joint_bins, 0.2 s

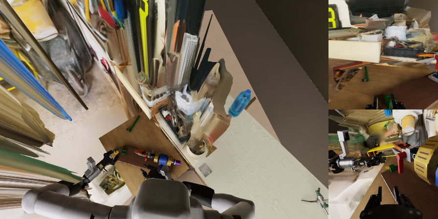R joints 14 35 -83 -99 41 -20 -8, 256 133 25, 46 88 -13, 82 -48 -33, 28. L joints -45 75 120 -84 -74 -64 -15, 345 316 22, 77 -62 -18, -62 -78 4, 31. Camera 37 12 1202, 47 2 -88, 5 -100 1

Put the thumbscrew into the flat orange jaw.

128 128 128 128 128 128 128 100 135 128 126 129 111 128 118 108
